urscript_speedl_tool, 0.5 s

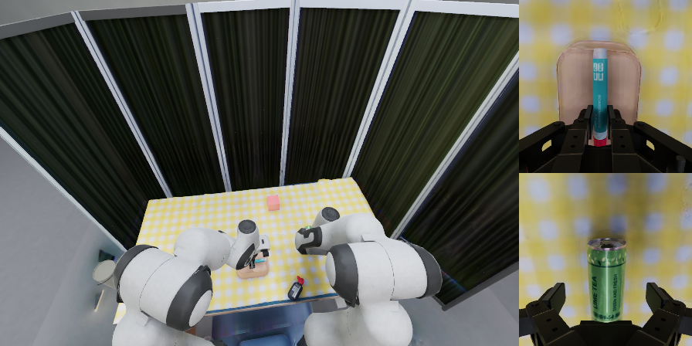R 252 1039 519, 0 99 16, -100 0 -4, 85. L -69 1059 426, 0 100 0, 13 0 -99, 15. Camera 1138, -2 72 70, 100 3 0

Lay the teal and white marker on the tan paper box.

speedl(in_tool([0.000, 0.000, -0.001, 0.00, 0.00, 0.00]), a=5) # right
rq_move(0) # right
speedl(in_tool([-0.001, 0.001, 0.000, 0.00, 0.00, 0.00]), a=5) # left
rq_move(248) # left
